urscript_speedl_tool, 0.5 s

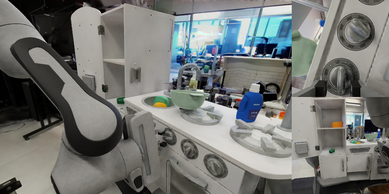R 60 264 380, 78 0 62, 19 95 -25, 29. Camera 484, 1 32 95, 100 -3 0

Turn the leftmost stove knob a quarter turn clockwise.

speedl(in_tool([-0.001, 0.000, -0.001, 0.00, 0.01, 0.01]), a=5)
rq_move(233)
